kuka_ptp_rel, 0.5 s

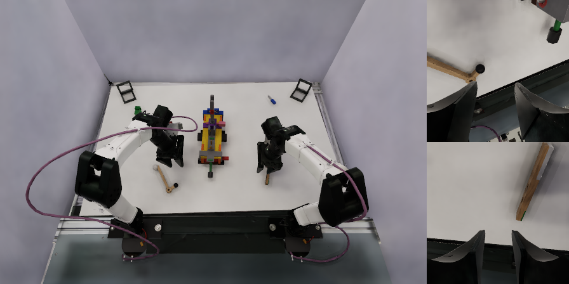R joints 21 81 56 -56 -5 23, 209 -197 86, 13 15 -98, -3 -99 -16, 35. L joints -20 92 68 -60 19 -13, 231 154 104, 0 -35 -94, -13 -93 34, 51. Camera -184 -1 961, 51 1 -86, 0 -100 -1

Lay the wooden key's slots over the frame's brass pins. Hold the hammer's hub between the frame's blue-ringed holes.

R: PTP_REL {A1 -0.48, A2 2.23, A3 1.59, A4 -3.87, A5 2.11, A6 4.81}
R: GRIP(35.8)
L: PTP_REL {A1 4.36, A2 0.78, A3 -2.53, A4 -4.41, A5 -2.83, A6 -11.50}
L: GRIP(51.6)
